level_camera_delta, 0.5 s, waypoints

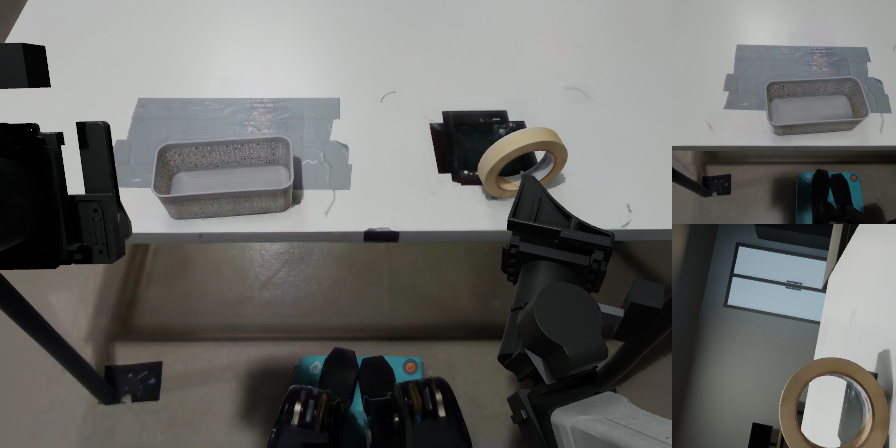R 205 511 396, 38 -10 92, 19 98 3, 53. L -224 386 270, 3 66 75, 100 -3 -1, 74. Camera 611, -2 81 58, 100 2 0

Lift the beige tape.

R499508500498500501501 L500500500
